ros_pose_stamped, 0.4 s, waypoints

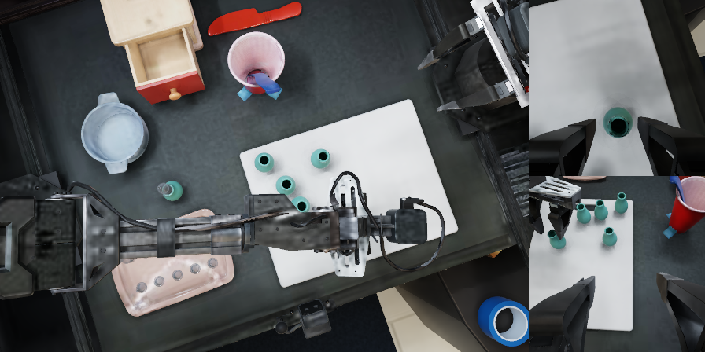R -15 -263 219, -5 76 -65, 100 7 1, 61. L -177 -120 76, -12 -38 -92, -96 28 1, 43. Camera -106 25 753, 8 -3 -100, -32 -95 0
right_pose: {position: {x: -0.0151, y: -0.2629, z: 0.2194}, orientation: {x: -0.618, y: -0.666, z: -0.286, w: 0.304}}
right_gripper: {position: 0.0612}
left_pose: {position: {x: -0.1768, y: -0.1200, z: 0.0756}, orientation: {x: 0.587, y: -0.784, z: 0.118, w: 0.163}}
left_gripper: {position: 0.0427}

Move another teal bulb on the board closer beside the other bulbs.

right_pose: {position: {x: -0.0152, y: -0.2629, z: 0.2195}, orientation: {x: -0.618, y: -0.666, z: -0.286, w: 0.305}}
left_pose: {position: {x: -0.1762, y: -0.1170, z: 0.0639}, orientation: {x: 0.589, y: -0.786, z: 0.111, w: 0.152}}
left_gripper: {position: 0.0425}
